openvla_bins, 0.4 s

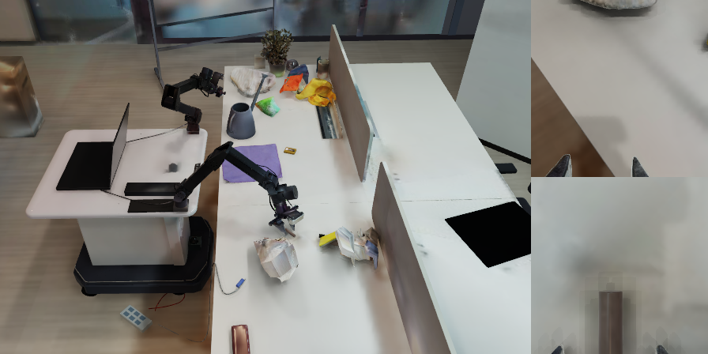R 103 236 2193, 31 91 29, -74 42 -53, 44. L -264 -487 2886, 44 10 89, 81 37 -45, 31. Camera 1601, 0 -77 -64

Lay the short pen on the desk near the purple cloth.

128 130 129 128 129 129 4 128 128 128 128 128 128 93
